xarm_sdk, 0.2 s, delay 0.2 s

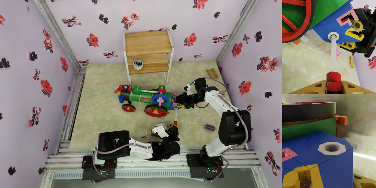R 315 -174 114, 13 68 -73, -13 -71 -69, 29. L 169 -123 126, 90 -39 -20, -8 -60 80, 14. Camera -129 44 961, 53 1 -85, -1 -100 -2
right.set_servo_cartesian([314.8, -173.7, 114.4, -136.5, -0.3, -10.8])
right.set_gripper_position(268)
left.set_servo_cartesian([168.6, -123.3, 125.9, 103.8, -35.0, 58.8])
left.set_gripper_position(124)

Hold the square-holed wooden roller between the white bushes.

right.set_servo_cartesian([315.1, -173.6, 114.8, -136.5, -0.3, -10.8])
right.set_gripper_position(0)
left.set_servo_cartesian([176.3, -125.1, 125.7, 103.9, -35.1, 58.7])
left.set_gripper_position(0)
